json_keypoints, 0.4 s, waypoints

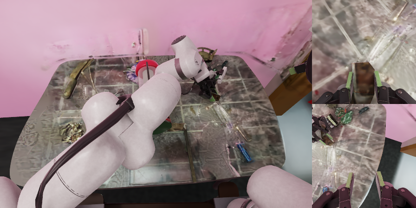R 459 -538 307, 39 16 -91, 38 -92 0, 45. L 525 -312 40, -30 -56 -77, -87 48 -2, 40. Camera 5 9 855, 51 -4 -86, -5 -100 1
{"right": {"points": [412.8, -556.6, 415.6, 446.6, -507.7, 306.4, 471.7, -568.0, 306.7]}, "left": {"points": [560.7, -244.2, 132.7, 498.6, -297.0, 39.6, 551.4, -326.2, 40.6]}}

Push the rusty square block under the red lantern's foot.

{"right": {"points": [412.7, -556.7, 415.8, 446.5, -507.5, 306.6, 471.7, -568.2, 306.8]}, "left": {"points": [558.5, -241.1, 151.1, 512.4, -303.5, 59.0, 529.9, -313.3, 59.1]}}
